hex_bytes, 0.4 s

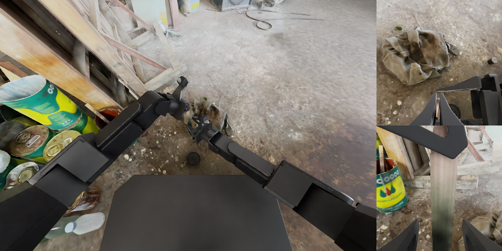R 9 504 310, -69 18 70, 71 -1 71, 49. L -2 422 328, 59 69 41, 69 -18 -70, 3. Base. Camera 785, 0 86 50, 100 0 0

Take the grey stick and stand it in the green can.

7EE7C264286B83F7DB1B77C76E275A8587F97CCFFC800800800
